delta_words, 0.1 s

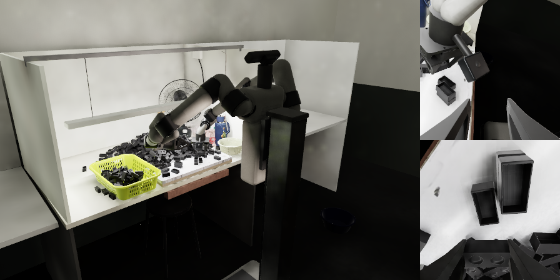R -55 710 1721, 0 99 11, -100 -1 7, 41. L -132 592 1553, 82 25 51, 57 -31 -76, 36. Camera 753, 0 34 94, 100 0 0

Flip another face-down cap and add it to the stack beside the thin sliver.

R right 1 up 15 tipnear 3 tipleft 4 close 5 L left 1 up 3 away 6 tipaway 1 ccw 2 tipright 5
